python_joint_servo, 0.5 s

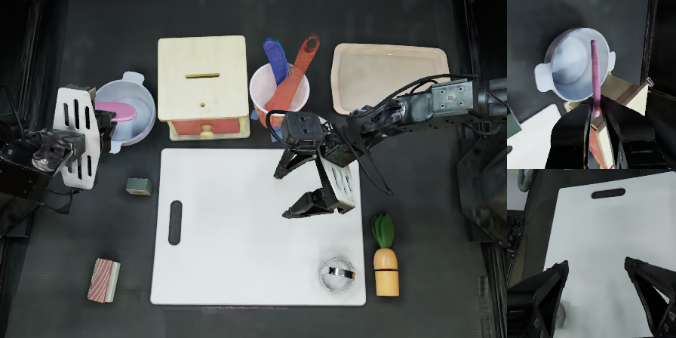R joints -9 -4 44 78 26 -76, -34 -57 119, -34 69 -64, 93 16 -32, 61. L joints -15 -15 49 -136 -70 -29, 87 224 121, 65 -8 -75, 75 -10 66, 5. Camera -192 -12 826, 27 1 -96, 1 -100 0
right.servo_j([-0.158, -0.072, 0.763, 1.364, 0.454, -1.332])
right.gripper.move(0.061)
left.servo_j([-0.262, -0.262, 0.854, -2.374, -1.226, -0.502])
left.gripper.move(0.005)

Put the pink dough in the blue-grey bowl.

right.servo_j([-0.198, -0.070, 0.748, 1.391, 0.564, -1.629])
right.gripper.move(0.057)
left.servo_j([-0.153, -0.204, 0.944, -2.266, -1.061, -0.555])
left.gripper.move(0.000)
